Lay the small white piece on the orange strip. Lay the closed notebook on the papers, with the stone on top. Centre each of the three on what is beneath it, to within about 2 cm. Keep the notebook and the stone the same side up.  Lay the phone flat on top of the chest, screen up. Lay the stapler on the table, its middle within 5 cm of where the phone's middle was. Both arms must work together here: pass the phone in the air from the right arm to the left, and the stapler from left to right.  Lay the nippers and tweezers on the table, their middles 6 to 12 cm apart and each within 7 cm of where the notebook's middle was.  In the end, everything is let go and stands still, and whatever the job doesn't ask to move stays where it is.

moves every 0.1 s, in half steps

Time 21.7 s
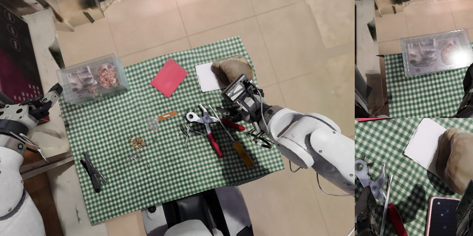C588 R544641272453573550570496571108e631574192 L414606272491557581599498513120e433599148

R571522473501504498500
R544514481
R542518480501502498500
R551518478504504501500
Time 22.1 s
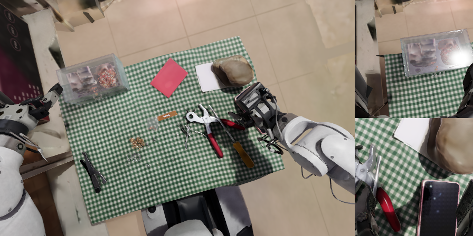C588 R553643269454572552571495570108e636566189 L414606272491557581599498513120e433599148

R570528471
R545520479
R546520481499504498500
R555518479
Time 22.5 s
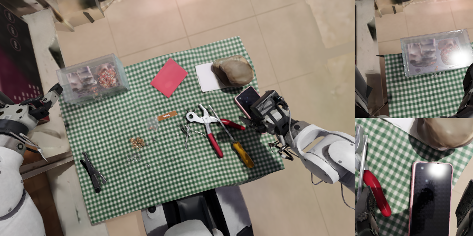C588 R563646265455571554573495568108e640555190 L414606272491557581599498513120e433599148

R565526472501504498500
R547520479
R536518482501502498496
R534514488
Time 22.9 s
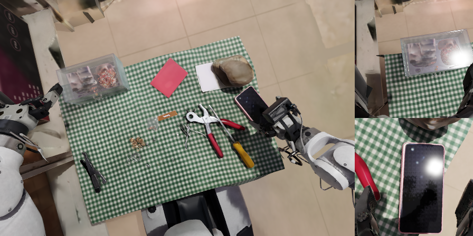C588 R573649261457570556575493566106e641545194 L414606272491557581599498513120e433599148

R535516484
R531514485
R523510490
R519508490500502500500
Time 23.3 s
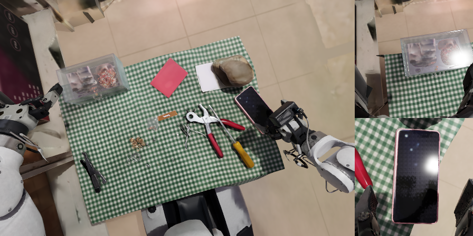C588 R578651259457571556575493566105e640541197 L414606272491557581599498513120e433599148

R516506494
R517508492
R516508494
R514508493
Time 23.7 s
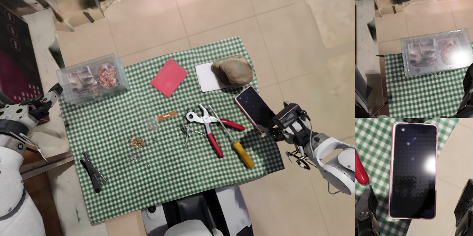C588 R581652258457570557575493565105e640540198 L414606272491557581599498513120e433599148

R512504495
R507502498
hold
hold
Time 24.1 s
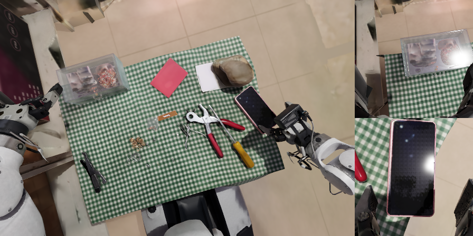C588 R582653258457570557575493565105e640540198 L414606272491557581599498513120e433599148

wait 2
R502522492500504500500
R504540486
R504542486499506502500
R503532495501506502500
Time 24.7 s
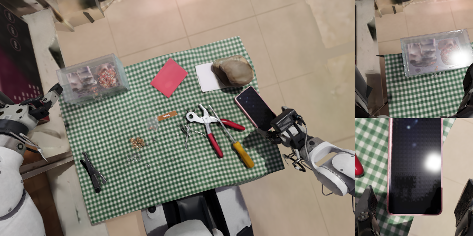C588 R583660255459571557577493564105e641549191 L414606272491557581599498513120e433599148

R501524498
R501520496500504500500
R501514498
R499510502
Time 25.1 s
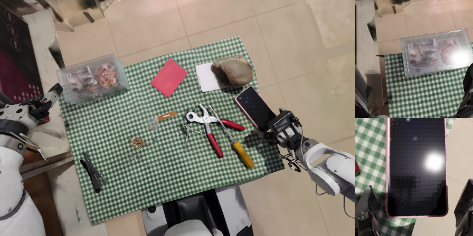C588 R583663254459570558578493562105e641554187 L414606272491557581599498513120e433599148

R499512502
R499514502
R499510502
R499506502
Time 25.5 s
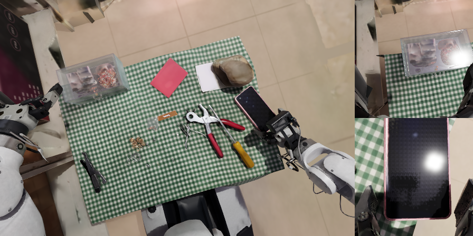C588 R583666254460570558578493562105e641557185 L414606272491557581599498513120e433599148

R499506502
R499506502
hold
hold
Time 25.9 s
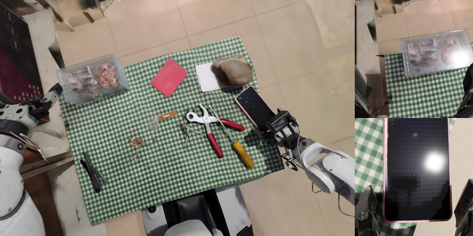C588 R583666254459570559578493562105e640558184 L414606272491557581599498513120e433599148

hold
hold
R500500500500500500460
R500500500500500500460
R504502499501500498460
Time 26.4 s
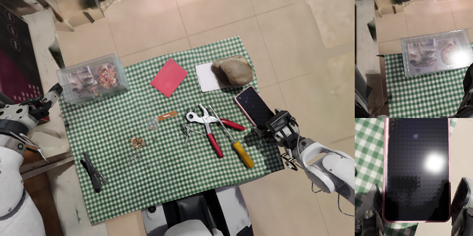C588 R582666254459570559578494562092e640558184 L414606272491557581599498513120e433599148

R504502499501500498460
R504502499499500498460
R504502499498502499460
R503474497
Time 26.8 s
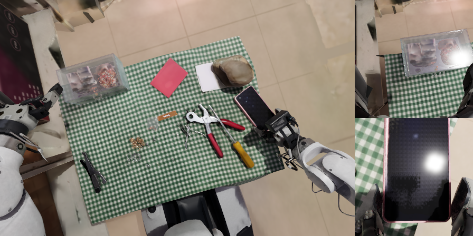C588 R582666254459570558578494562092e640558184 L414606272491557581599498513120e433599148

R502446494
R488406489
R481388478
R479432476499490498490
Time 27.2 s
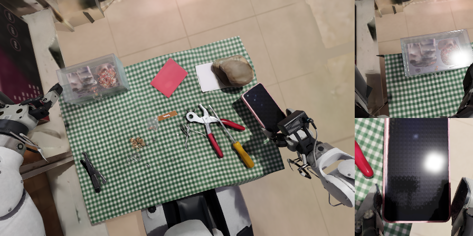C588 R582649252460570559579493561092e637533205 L414606272491557581599498513120e433599148

R492480483499494498490
R496496499
R493494502
R491494502
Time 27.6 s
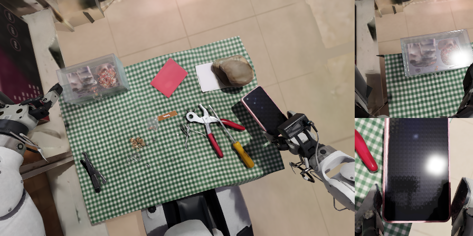C588 R582648251461571558578493562092e635530208 L414606272491557581599498513120e433599148

R493494502
R495496503
R498498501
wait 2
R471486501500488500490 L521506491497514503500
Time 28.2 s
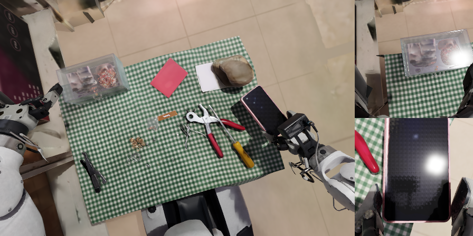C588 R581648251460571558578493563092e635529208 L415606272492557582599499511120e433599148

R442474499500478500490 L541510484495528505500
R452476502502482501490 L531510485495522505500
R454478502500482500490 L529510483497522505500
R444476500500476500490 L542514480494530507500
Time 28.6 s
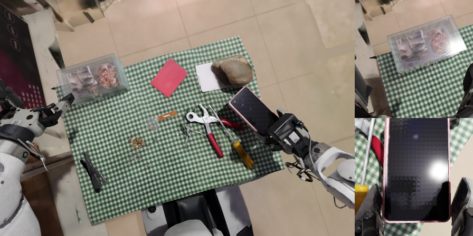C588 R571643251452571552568493573092e633527211 L423608269505560580600502492120e430598145

R452478502502482501490 L531512483495522505500
R454482501500482500490 L533510484497522505500
R443482497499476498490 L544512481494530507500
R454482501500482500490 L531512485495522505500
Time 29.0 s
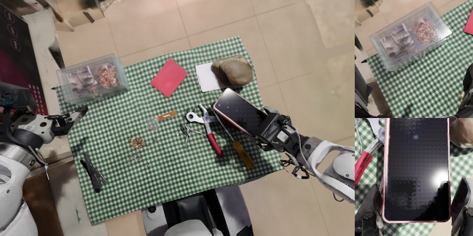C588 R560639252445570545557493582092e631525213 L430610266517563576597505475120e427597143

R453486498500482500490 L531510485497522505500
R443488497500476500490 L542510480494532507500
R455488499502482501490 L530508487497522505500
R457492499501482498490 L528508489497522505500
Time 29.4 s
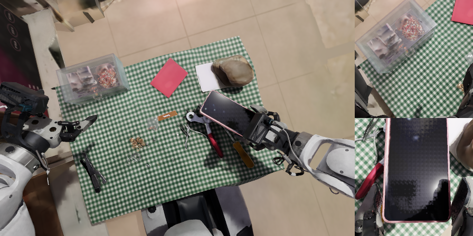C588 R551636251439570537546493588092e628524216 L437612263527566570590508458120e424595143

R443492497499476498490 L544512481494530507500
R454492501500482500490e488506515 L530508487497520505500
R456496501500482500490e485508519 L530508487497522505495
R445496498500478500490 L542510480494532507495
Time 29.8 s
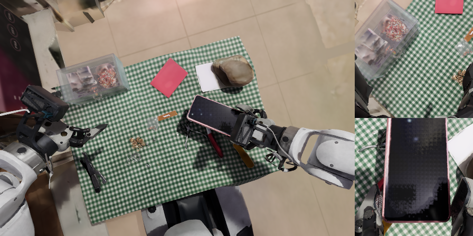C588 R542635251435570529536494593092e626525220 L444613260535569564583509445119e422594143

R427490502502472499490 L549514478494536509500
R428494498501470498490 L549514478494536509500
R428494498501470498490 L551514478494538509500
R428494500501472498490 L551512478494538509500e462468527
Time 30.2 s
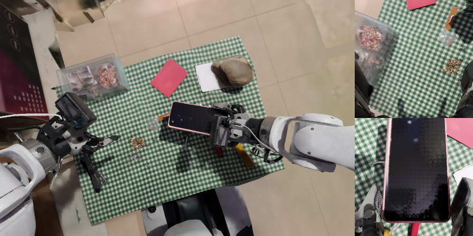C588 R526632251430570514513493599092e614524230 L456617255548574547562510422116e418591148

R428494500500472500490 L551514478494536509500e455462530
R427494502500472500490e446506533 L547516477493536511500
R433494503500474500490 L547514479494534509500
R443494504502478499490 L539510483496528507500e477470533
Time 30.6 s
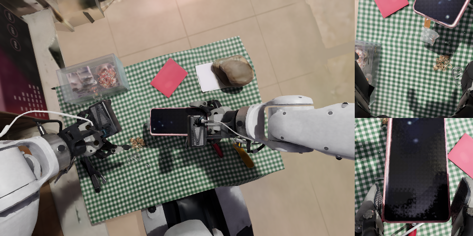C588 R512630251429570501495493600092e604524236 L467620250553579532541509409116e413586154

R456498501502482499490 L532506488497524505500e472466530
R475500500500490500490 L512504493497514503500
R479500501500492500490 L512504495497510503500
R479500501500492500490 L514506493497512503500
